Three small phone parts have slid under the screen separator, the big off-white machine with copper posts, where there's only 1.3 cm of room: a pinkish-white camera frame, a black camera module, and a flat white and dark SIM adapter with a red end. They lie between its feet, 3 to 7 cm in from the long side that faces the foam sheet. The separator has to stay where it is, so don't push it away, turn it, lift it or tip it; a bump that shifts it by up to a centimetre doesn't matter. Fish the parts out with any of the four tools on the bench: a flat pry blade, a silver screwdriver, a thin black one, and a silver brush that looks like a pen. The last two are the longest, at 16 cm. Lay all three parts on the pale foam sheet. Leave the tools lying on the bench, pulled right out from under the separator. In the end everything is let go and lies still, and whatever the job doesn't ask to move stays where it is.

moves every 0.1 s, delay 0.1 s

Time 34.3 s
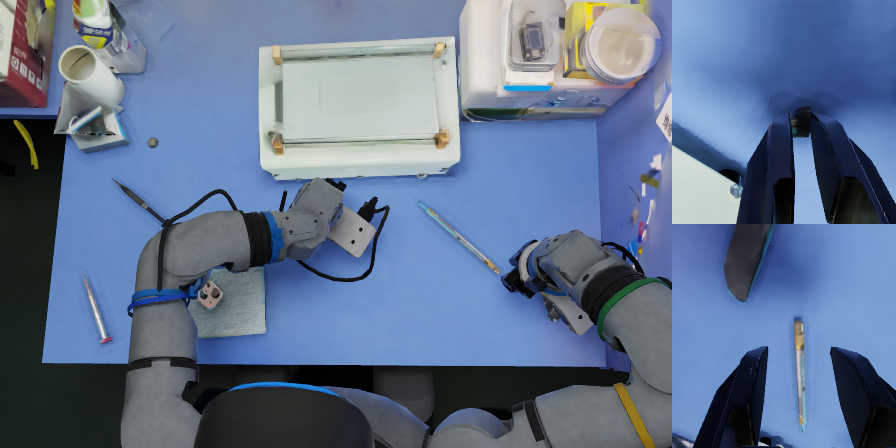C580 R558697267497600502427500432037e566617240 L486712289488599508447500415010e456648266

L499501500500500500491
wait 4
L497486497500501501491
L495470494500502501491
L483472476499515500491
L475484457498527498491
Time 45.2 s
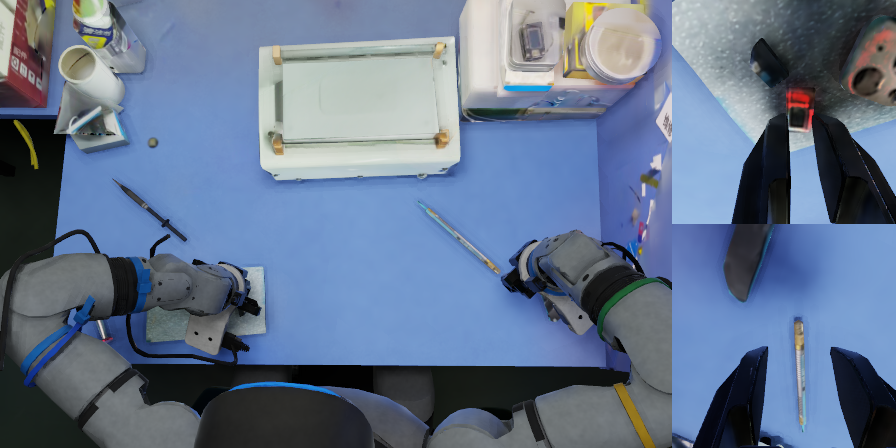C580 R558697267497600502427500432037e566617240 L460710263504599509407501537013e425634254

hold
hold
hold
hold
hold
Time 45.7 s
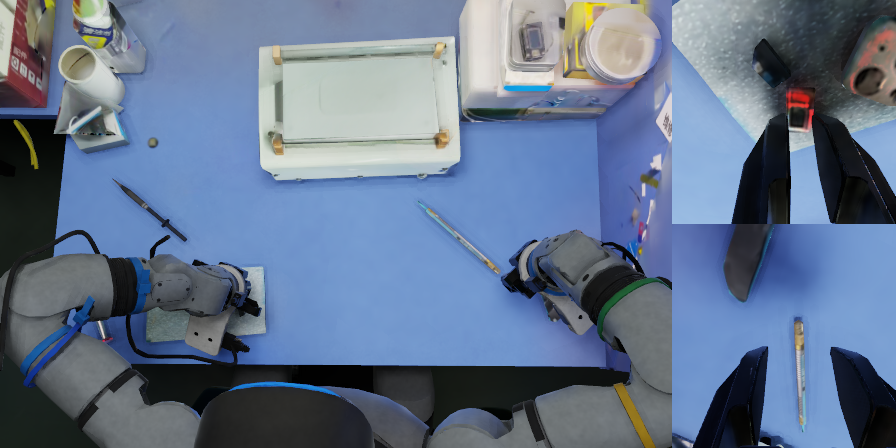C580 R558697267497600502427500432037e566617240 L460710263505599509407501538013e425634254

hold
L500500501500500500514
L500499500500500500513
L500498500500500500510
L500498500
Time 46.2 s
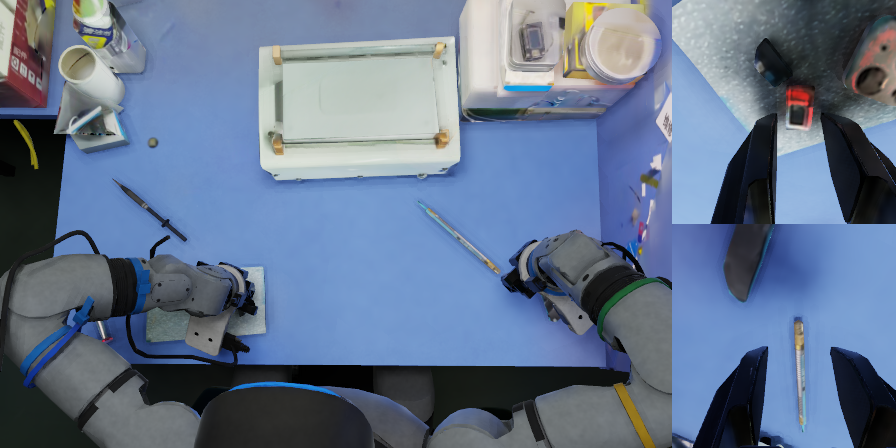C580 R558697267497600502427500432037e566617240 L461710263505599509407501538024e425634254

L500484505500499501500
L499470509500498501500
L497461520499494500513
L495462528497491500513
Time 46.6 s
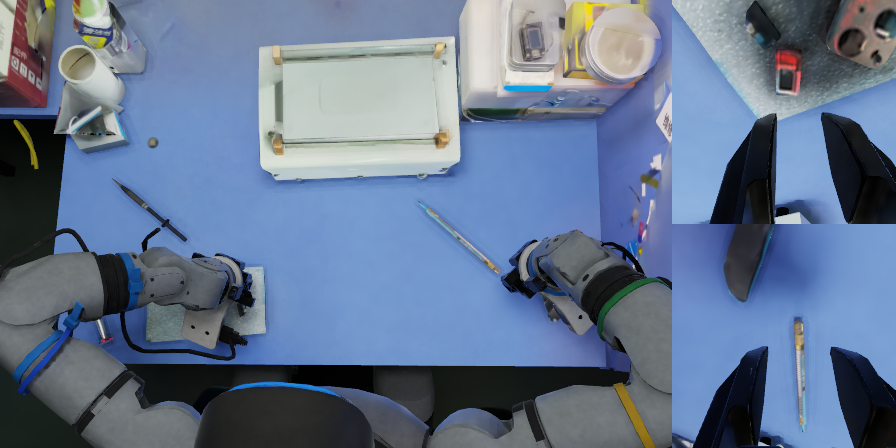C580 R558697267497600502427500432037e566617240 L460703267505599512407500537027e425630253

L496471527497491500511
L497479521497492499505
L500489509498496499500
L501494505
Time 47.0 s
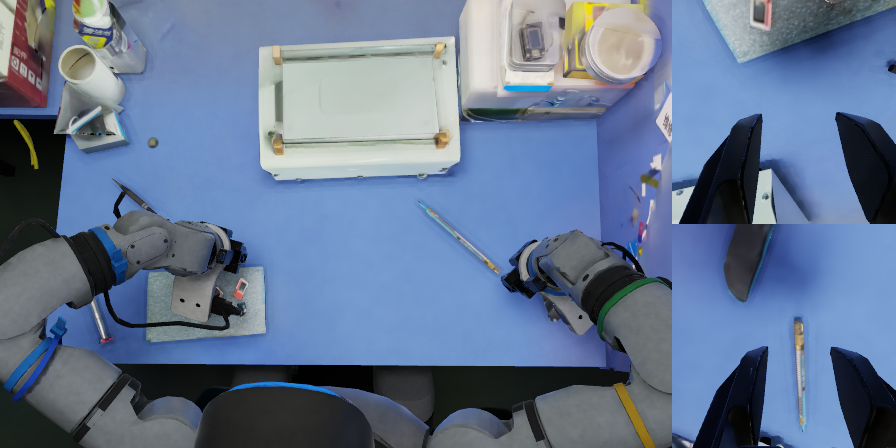C580 R558697267497600502427500432037e566617240 L458694275503599510404500528040e425624252

L503497502
L502497502
L502497503
L503497503
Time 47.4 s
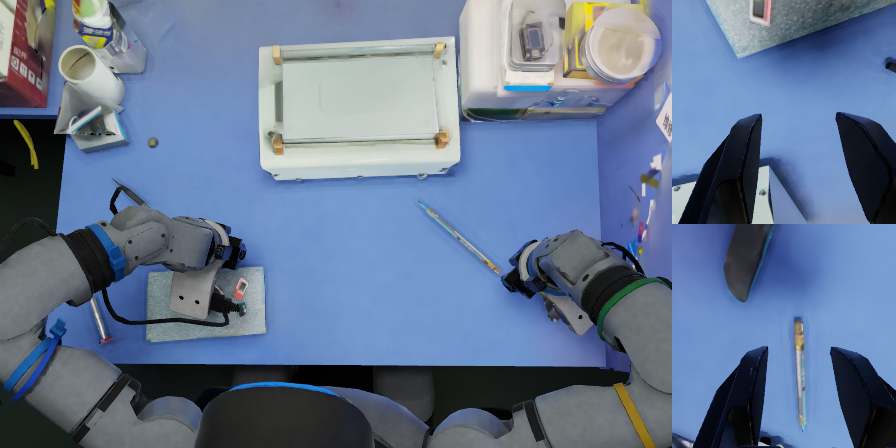C580 R558697267497600502427500432037e566617240 L458693275503599510404501527041e425623252

L502498502
hold
hold
hold
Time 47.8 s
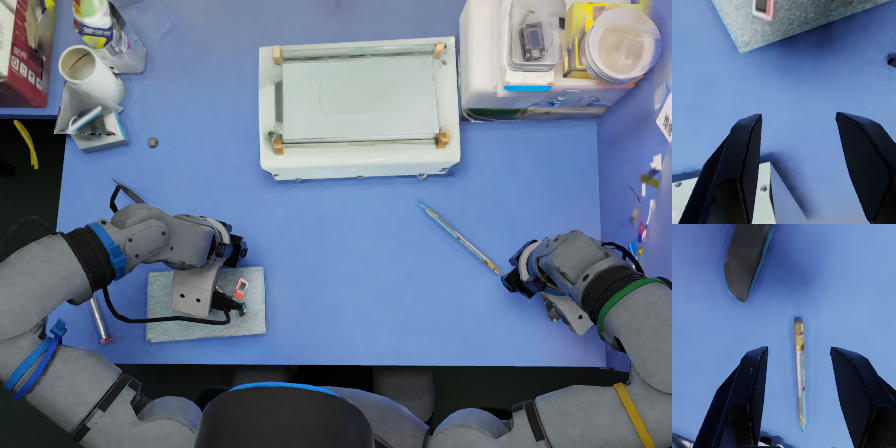C580 R558697267497600502427500432037e566617240 L458693275504599510404501527041e426623252

hold
hold
hold
hold
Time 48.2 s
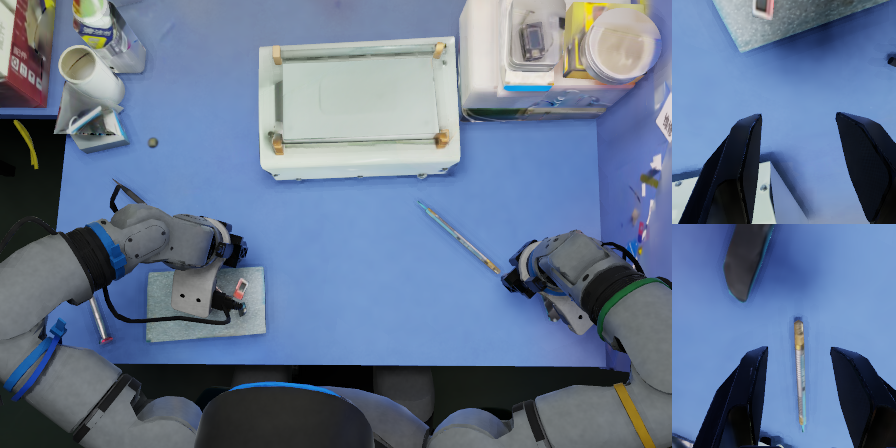C580 R558697267497600502427500432037e566617240 L459693275504599510404501527041e426623252

hold
hold
hold
hold
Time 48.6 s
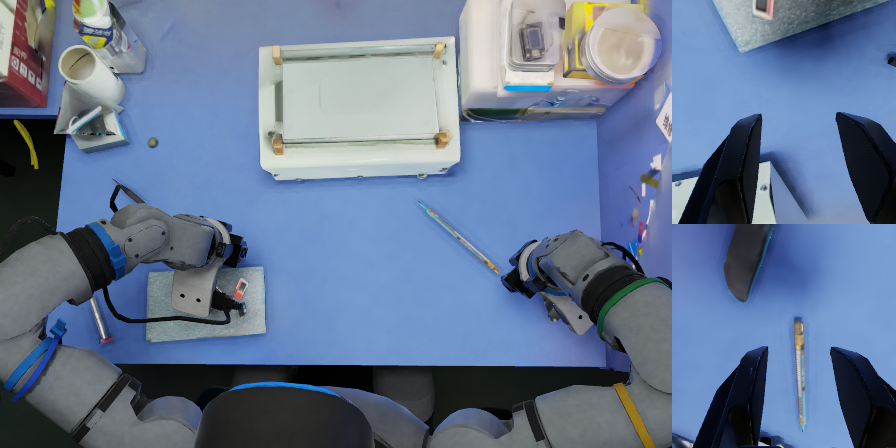C580 R558697267497600502427500432037e566617240 L459693275504599510404501527041e426623252

hold
hold
hold
